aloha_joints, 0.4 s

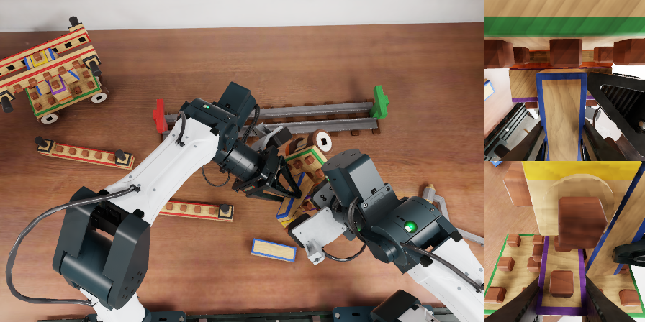R joints 34 61 54 -54 6 -101, 223 -121 198, 45 19 -87, 63 63 46, 31. L joints -31 107 81 -62 62 -15, 228 -57 198, -43 -77 -47, -3 -50 86, 31. Camera 31 29 898, 35 0 -94, -3 -100 -1
[-0.535, 1.872, 1.421, -1.081, 1.074, -0.261, 0.33, 0.586, 1.058, 0.935, -0.950, 0.103, -1.759, 0.33]

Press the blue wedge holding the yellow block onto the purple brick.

[-0.578, 1.921, 1.479, -1.177, 1.044, -0.229, 0.00, 0.601, 1.048, 0.975, -0.889, 0.056, -1.709, 0.00]
